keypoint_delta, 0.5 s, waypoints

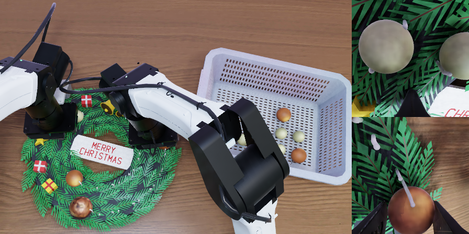R 59 792 290, 31 95 0, 95 -31 2, 39. L -166 803 302, 11 99 -3, 99 -11 6, 0. Camera 833, 10 91 41, 99 -11 0

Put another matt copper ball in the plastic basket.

R502504503505497498490503498 L498513498498500500498500500
